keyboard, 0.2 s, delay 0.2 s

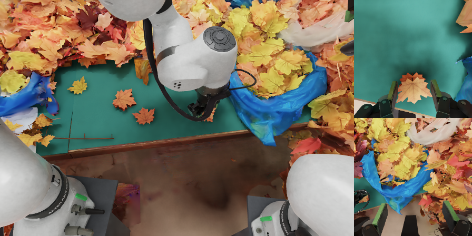R 396 302 426, 6 87 48, 100 -2 -9, 86. L 115 673 446, 5 99 14, 81 -12 57, 54. Camera 703, 2 85 52, 100 -3 0

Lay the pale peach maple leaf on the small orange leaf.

L> f3 x17
